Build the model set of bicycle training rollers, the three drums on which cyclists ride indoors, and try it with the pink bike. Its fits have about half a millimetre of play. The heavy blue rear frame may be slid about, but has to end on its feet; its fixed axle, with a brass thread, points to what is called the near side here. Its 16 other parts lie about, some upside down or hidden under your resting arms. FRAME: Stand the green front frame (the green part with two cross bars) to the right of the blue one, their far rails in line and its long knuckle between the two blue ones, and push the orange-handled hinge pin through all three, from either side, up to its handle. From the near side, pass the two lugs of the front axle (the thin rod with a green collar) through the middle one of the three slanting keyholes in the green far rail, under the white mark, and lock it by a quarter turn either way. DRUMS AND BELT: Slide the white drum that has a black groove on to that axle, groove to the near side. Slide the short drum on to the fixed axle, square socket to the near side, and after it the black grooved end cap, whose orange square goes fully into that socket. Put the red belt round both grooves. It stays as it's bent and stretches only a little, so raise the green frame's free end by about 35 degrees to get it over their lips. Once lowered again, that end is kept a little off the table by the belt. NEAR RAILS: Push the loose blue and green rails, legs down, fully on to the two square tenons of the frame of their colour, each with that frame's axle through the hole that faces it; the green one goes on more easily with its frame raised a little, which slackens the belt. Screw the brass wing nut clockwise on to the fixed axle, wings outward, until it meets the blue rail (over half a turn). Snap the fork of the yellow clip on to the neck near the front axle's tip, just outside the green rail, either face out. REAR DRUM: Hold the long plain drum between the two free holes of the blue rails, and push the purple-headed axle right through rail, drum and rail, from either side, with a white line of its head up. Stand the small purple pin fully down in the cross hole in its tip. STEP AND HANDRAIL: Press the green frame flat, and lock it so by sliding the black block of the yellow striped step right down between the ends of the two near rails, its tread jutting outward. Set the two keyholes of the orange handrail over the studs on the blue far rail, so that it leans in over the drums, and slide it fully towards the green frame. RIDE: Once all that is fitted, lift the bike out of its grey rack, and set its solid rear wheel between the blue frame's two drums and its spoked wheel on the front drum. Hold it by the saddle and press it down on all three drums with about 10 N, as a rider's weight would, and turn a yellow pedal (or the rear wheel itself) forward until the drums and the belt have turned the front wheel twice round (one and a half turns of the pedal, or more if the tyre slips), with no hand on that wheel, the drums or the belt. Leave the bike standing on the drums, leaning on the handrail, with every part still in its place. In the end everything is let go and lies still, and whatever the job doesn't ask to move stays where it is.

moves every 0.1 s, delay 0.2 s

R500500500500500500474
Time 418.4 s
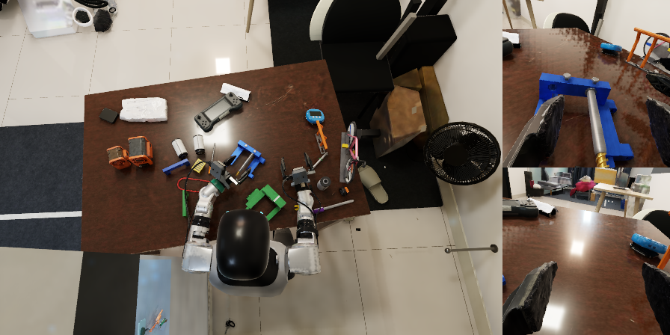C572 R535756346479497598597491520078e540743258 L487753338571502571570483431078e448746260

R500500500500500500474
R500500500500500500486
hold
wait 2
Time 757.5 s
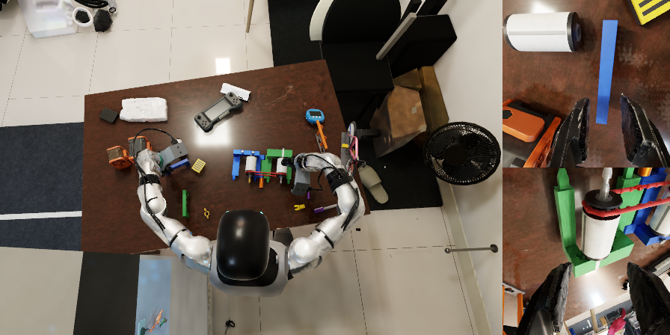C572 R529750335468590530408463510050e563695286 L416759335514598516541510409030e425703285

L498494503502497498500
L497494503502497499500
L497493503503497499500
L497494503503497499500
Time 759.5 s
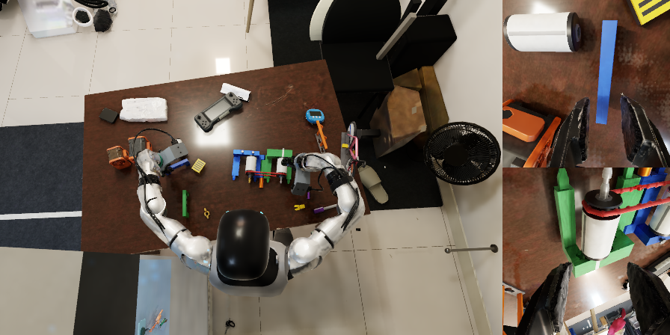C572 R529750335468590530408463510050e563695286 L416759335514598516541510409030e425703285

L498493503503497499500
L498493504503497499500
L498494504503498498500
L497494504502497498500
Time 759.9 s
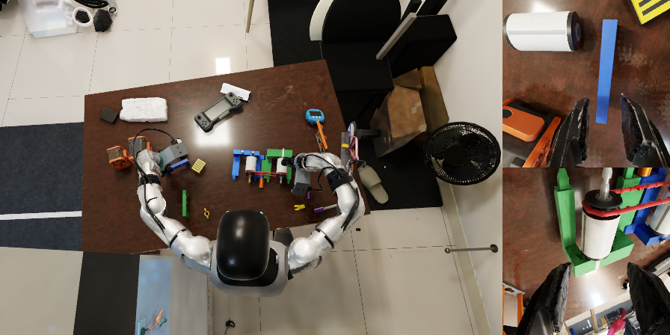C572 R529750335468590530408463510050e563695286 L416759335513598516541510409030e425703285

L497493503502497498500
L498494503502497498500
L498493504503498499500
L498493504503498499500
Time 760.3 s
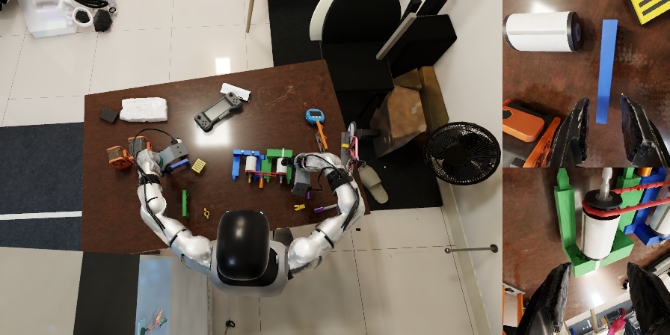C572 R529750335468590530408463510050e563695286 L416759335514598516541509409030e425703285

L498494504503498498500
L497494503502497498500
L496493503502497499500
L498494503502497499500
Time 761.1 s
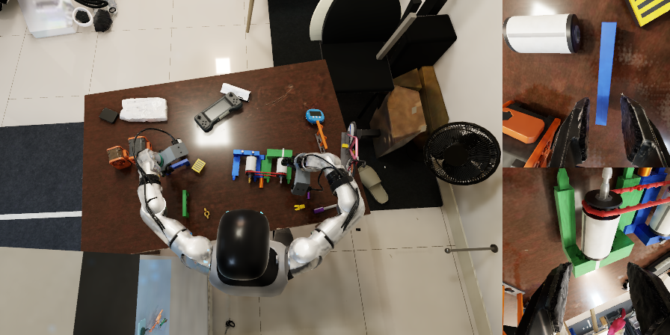C572 R529750335468590530408463510050e563695286 L416760335513598516541510409030e425704285

L497501504503496498500
L497500504503497498500
L498501504503497498500
L498502504503497498500
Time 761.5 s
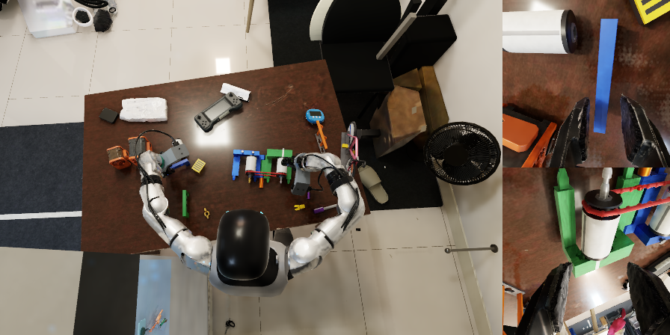C572 R529750335468590530408463510050e563695286 L416763335513598516541509409030e426706286

L498501504503496498500
L498500505503497498500
L497500504502497499500
L496498504502497499500
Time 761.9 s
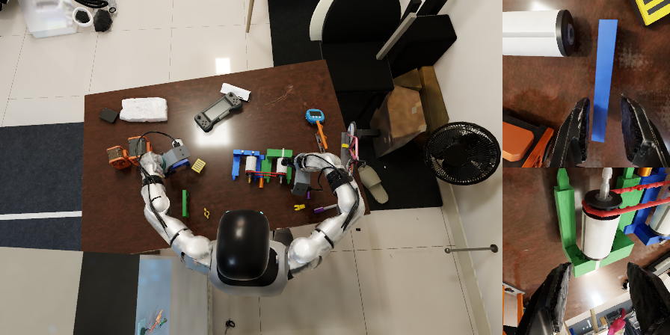C572 R529750335468590530408463510050e563695286 L417765335514598516542509410030e427707286

L496496503502497499500
L496495502502497499500
L496495502502497499500
L496495502502497499500
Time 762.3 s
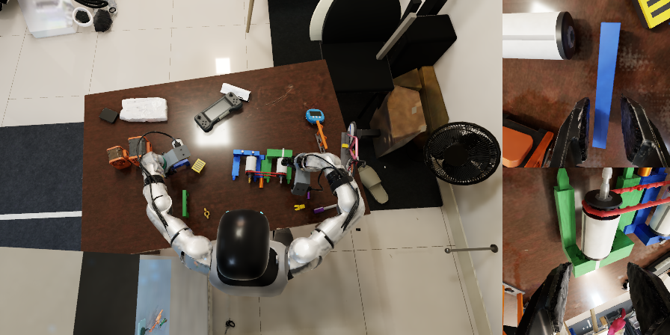C572 R529750335468590530408463510050e563695286 L417766335514598516542509410030e428708287

L495495503502496499500
L496495503502497499500
L495495502502497499500
L496494502502497499500
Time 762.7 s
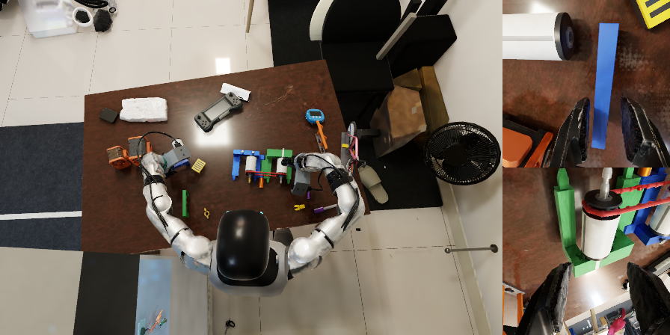C572 R529750335468590530408463510050e563695286 L417767335514598516542509410030e428708287

L496494502502497499500
L496495503502497499500
L496494503503497499500
L495494503503497499500
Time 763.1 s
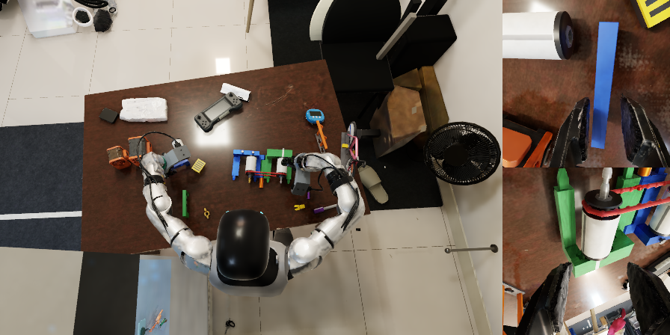C572 R529750335468590530408463510050e563695286 L417767335514598516542509410030e428708287

L497494503502497499500
L497495503502497498500
L496495503502497498500
L497494503502497499500
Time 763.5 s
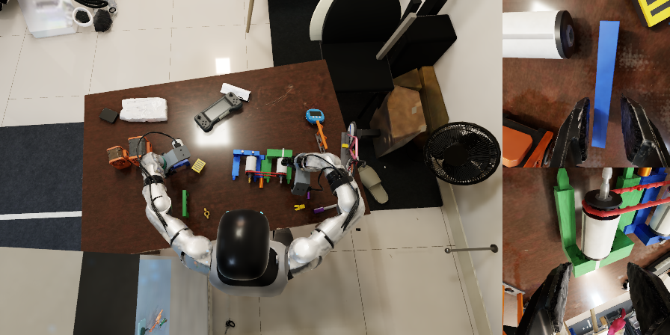C572 R529750335468590530408463510050e563695286 L417767335514598516542509410030e427708287

L497494503502497499500
L497494503502497499500
L496494504503497499500
L497494504503497499500
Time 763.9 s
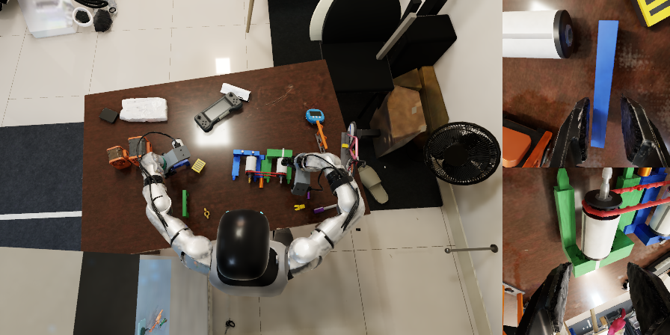C572 R529750335468590530408463510050e563695286 L417767335514598516542509410030e428708287

L497494504502497499500
L496495503502497499500
L495494503502497499500
L496494503503497499500
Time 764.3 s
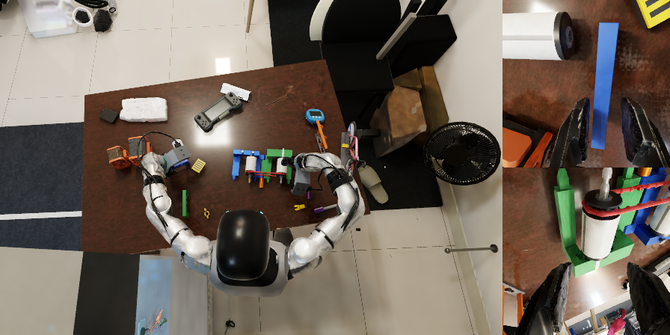C572 R529750335468590530408463510050e563695286 L417767335514598516542509410030e428708287

L496494503502497499500
L497494503502497499500
L496494503502497499500
L496494503502497499500
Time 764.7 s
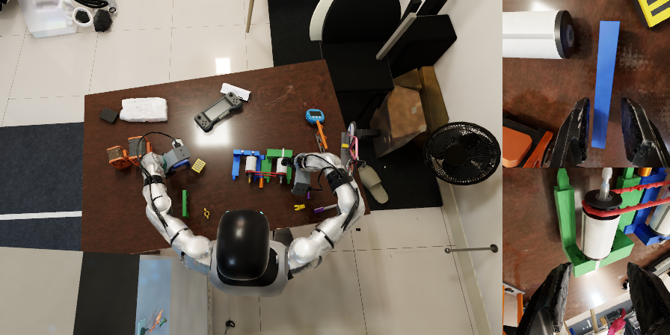C572 R529750335468590530408463510050e563695286 L417767335514598516542509410030e428708287

L496494503502497499500
L496494503502497499500
L497494503503498499500
L497494503503498499500
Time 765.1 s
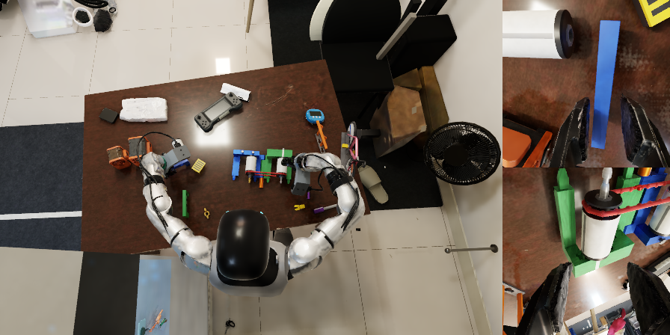C572 R529750335468590530408463510050e563695286 L417767335514598516542509410030e428708287

L497494503502497498500
L496494503502497498500
L495494503502496499500
L497494503502497499500
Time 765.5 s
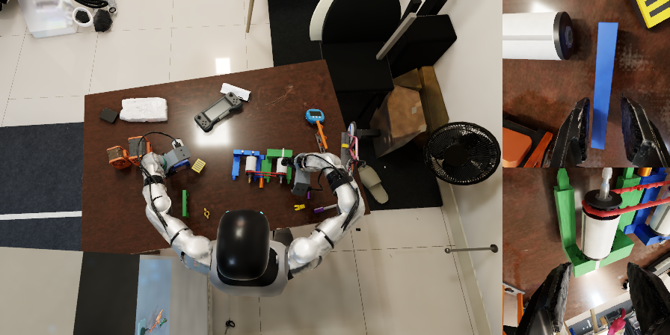C572 R529750335468590530408463510050e563695286 L417767335514598516542509410030e427708287

L497494503502497499500
L496494504503497499500
L496494504503497499500
L496494503503497499500
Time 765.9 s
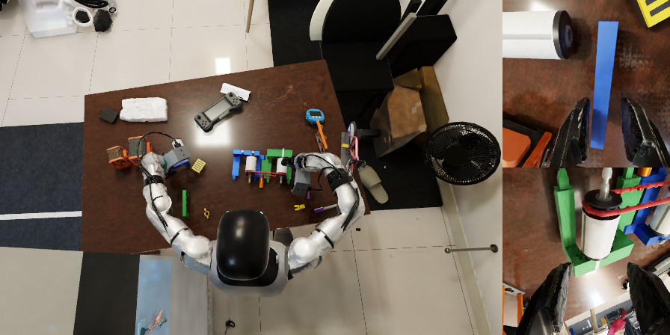C572 R529750335468590530408463510050e563695286 L417767335514598516542509410030e428708287

L496493503502497499500
L496494503502497499500
L496494503502497498500
L496494503502497499500
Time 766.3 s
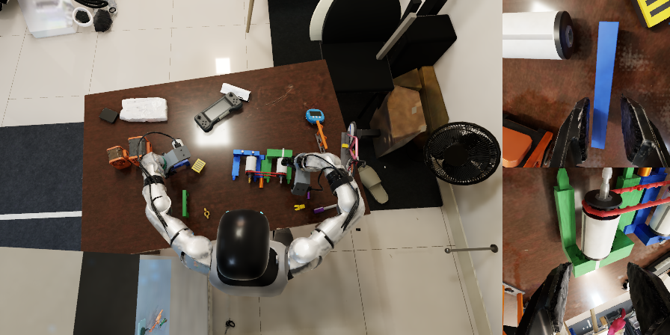C572 R529750335468590530408463510050e563695286 L417767335514598517542509410030e427708287

L496494503502497499500
L497494503502497499500
L496494503502497499500
L496494503502497499500
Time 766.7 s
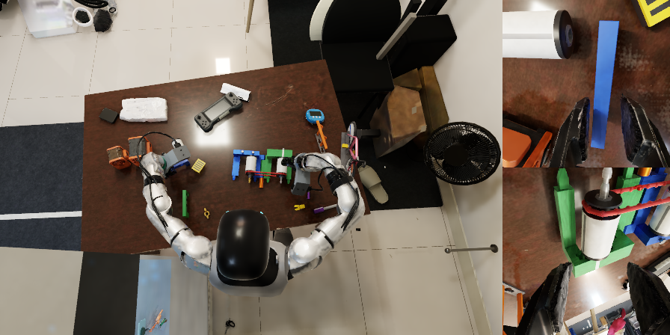C572 R529750335468590530408463510050e563695286 L417767335514598516542509410030e428708287

L496494504503497499500
L497494504503497499500
L497494504503497499500
L496494503502497499500
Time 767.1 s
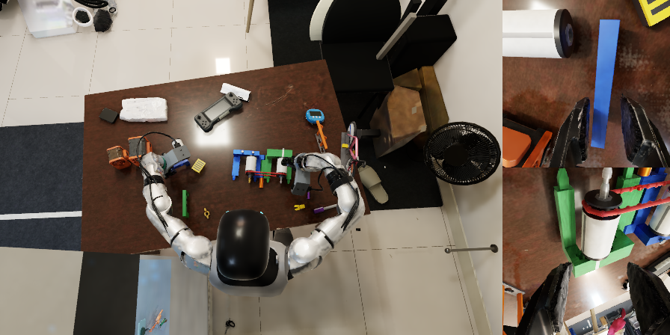C572 R529750335468590530408463510050e563695286 L417767335514598516542509410030e428708287

L496494503502497498500
L496494503502497498500
L496494503502497499500
L497494503502497499500
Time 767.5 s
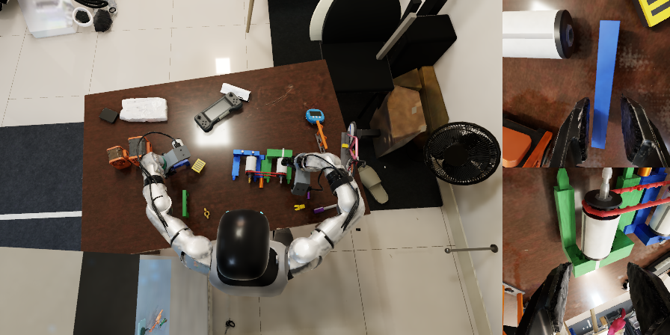C572 R529750335468590530408463510050e563695286 L417767335514598516542509410030e428708287

L497494503502497499500
L496493503503497499500
L495493503503497499500
L496494503502497499500
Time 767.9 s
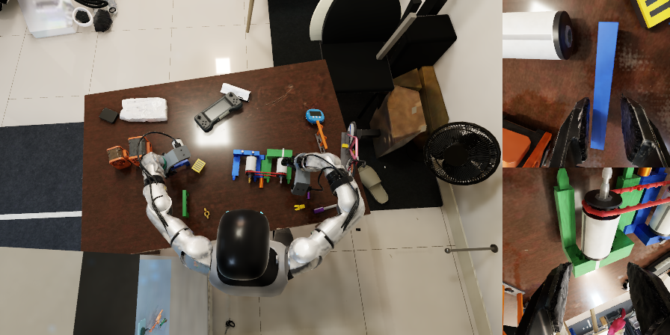C572 R529750335468590530408463510050e563695286 L417767335514598516542509410030e428708287

L497495504502497499500
L497494503502497499500
L496494503502497499500
L497494503502498499500
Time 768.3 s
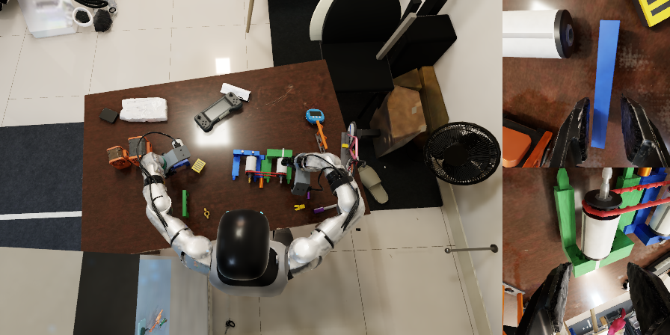C572 R529750335468590530408463510050e563695286 L417767335514598516542509410030e428708287

L496494504503497499500
L496494503503497499500
L496494503502497499500
L496494503502497498500
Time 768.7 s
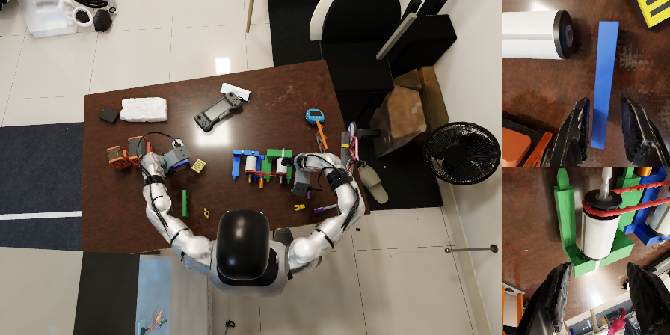C572 R529750335468590530408463510050e563695286 L417767335514598517542510410030e428708287

L495494503502497499500
L496494503502497499500
L498494503502497499500
L497494503502497499500
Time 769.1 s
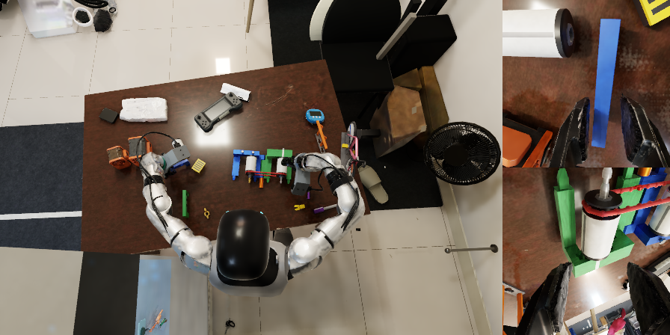C572 R529750335468590530408463510050e563695286 L417767335514598516542509410030e428708287

L497494504503498499500
L496494504503497499500
L496494504503497499500
L496494503502497499500
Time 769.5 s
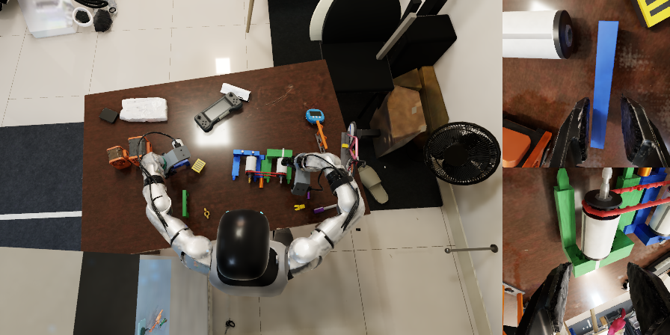C572 R529750335468590530408463510050e563695286 L417767335514598516542509410030e427708287

L495494502502497499500
L495494502502497499500
L496494503502497498500
L496494503502497498500
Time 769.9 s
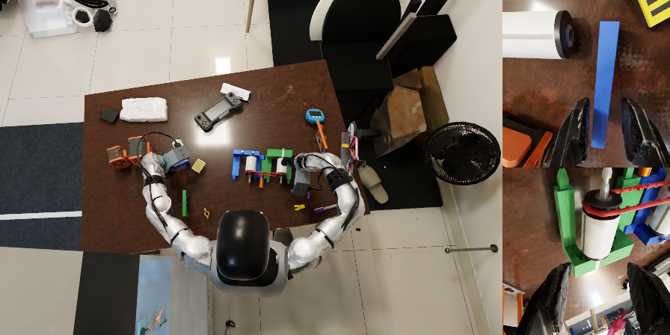C572 R529750335468590530408463510050e563695286 L417767335514598517542509410030e428708287

L495494503502497499500
L496494503503497499500
L497494503503497499500
L497494503502497499500
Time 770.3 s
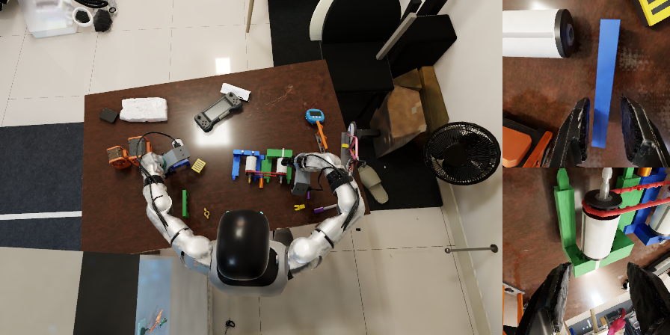C572 R529750335468590530408463510050e563695286 L416767335514598517542509410030e428708287

L497495503502497498500
L496494503502497499500
L497494503502497499500
L497494503502497499500
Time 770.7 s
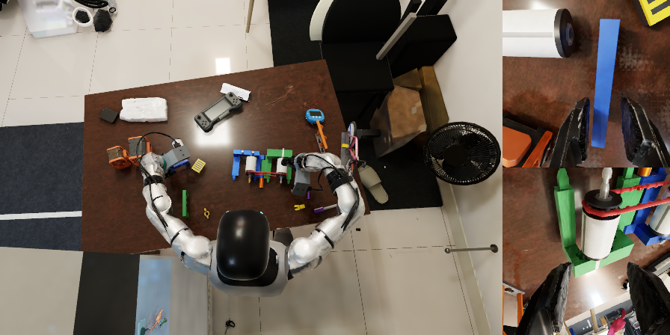C572 R529750335468590530408463510050e563695286 L417767335514598516542509410030e428708287

L496494503503497499500
L496494504503497499500
L497494504502497499500
L496494503502497499500
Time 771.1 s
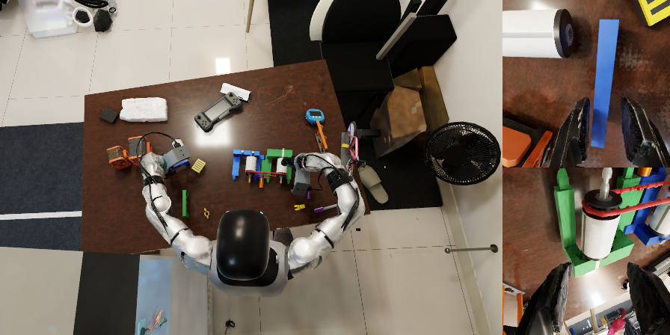C572 R529750335468590530408463510050e563695286 L417767335514598517542509410030e427708287

L496494503502497499470
L496494503502497499470
L496494503502497499484
L496494503502497499490
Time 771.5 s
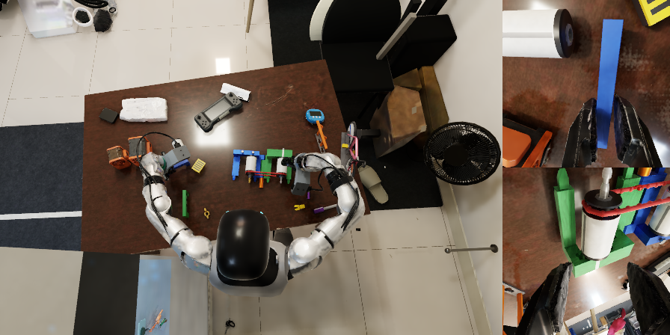C572 R529750335468590530408463510050e563695286 L417767335514598516542509410014e427708287

L497494503502497499490
L497494503502497499490
L497494503503497499490
L497494504503498498490
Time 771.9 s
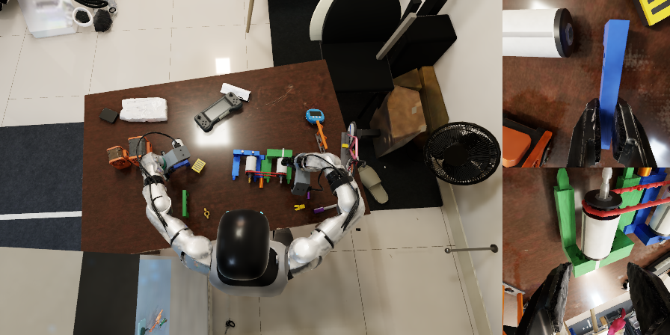C572 R529750335468590530408463510050e563695286 L417767335514598516542509410012e427708287

L497494504502498498490
L496494503502497498490
L496494503502497499490
L497494503502497499490
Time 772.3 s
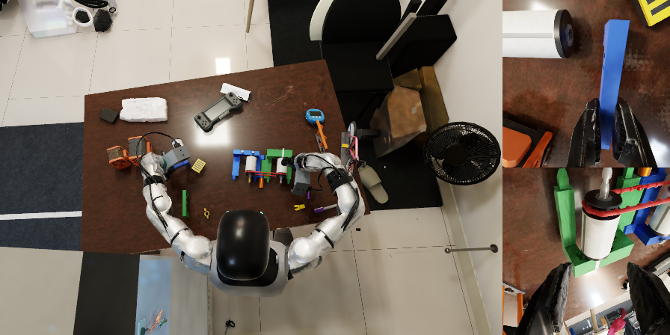C572 R529750335468590530408463510050e563695286 L417767335514598516542509410012e428708287

L496494503502497499490
L496494503503497499490
L496494504503497499490
L497494504502497499490
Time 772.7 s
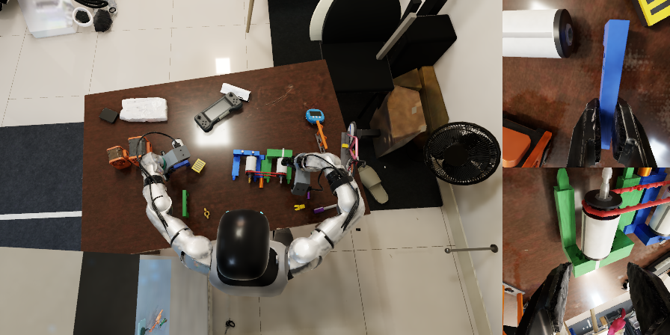C572 R529750335468590530408463510050e563695286 L416767335514598516542509410012e428708287

L497494503502497499490
L496494503502497499490
L497494503502498499490
L496494503503497499490
